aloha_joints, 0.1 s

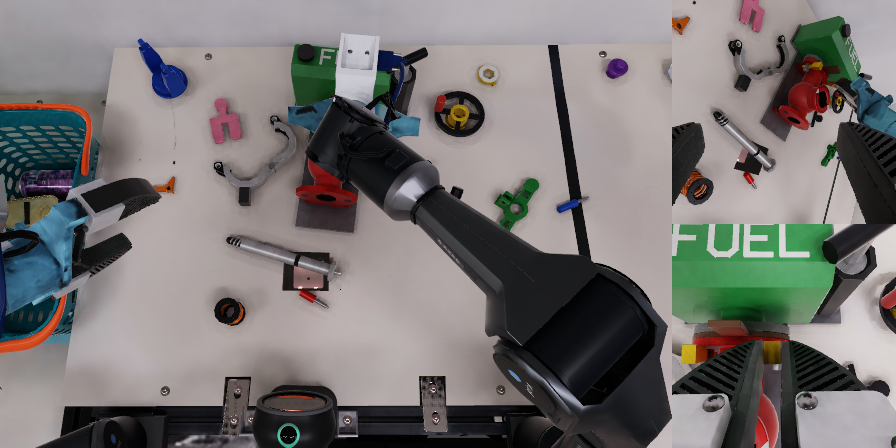R joints 39 116 -93 -34 51 64, 450 -42 107, 59 -7 -81, -11 -99 1, 11. L joints 22 56 -41 -50 62 5, 259 218 206, 61 -48 -64, 33 -58 75, 93. Camera 106 -15 709, 28 1 -96, 0 -100 -1
[0.387, 0.972, -0.720, -0.877, 1.074, 0.081, 0.99, 0.685, 2.032, -1.628, -0.599, 0.883, 1.125, 0.11]

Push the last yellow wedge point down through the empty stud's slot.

[0.387, 0.972, -0.720, -0.878, 1.074, 0.081, 1.00, 0.686, 2.031, -1.617, -0.606, 0.878, 1.130, 0.00]
